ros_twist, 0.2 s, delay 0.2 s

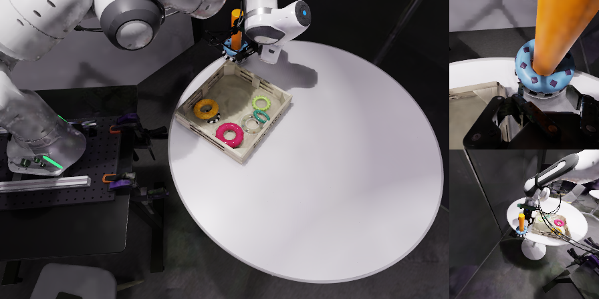R 607 364 39, -38 44 -81, 79 61 -4, 71. Camera 469 -437 826, 4 45 -89, 100 -8 0

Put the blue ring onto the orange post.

twist: {linear: {x: 0.000, y: 0.000, z: 0.000}, angular: {x: 0.02, y: -0.03, z: 0.00}}
gripper: {position: 0.061}
